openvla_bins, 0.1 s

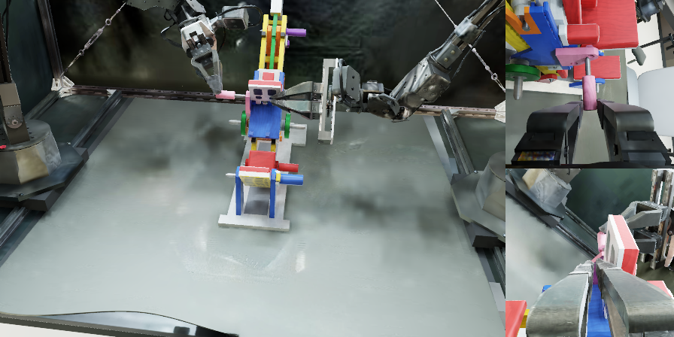R 43 -126 891, -99 -7 10, 8 -98 18, 0. L -67 -150 936, 42 88 -23, -11 -21 -97, 13. Camera 587, 0 -83 -56

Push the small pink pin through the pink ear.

128 128 128 128 128 128 0 129 128 128 128 128 128 23
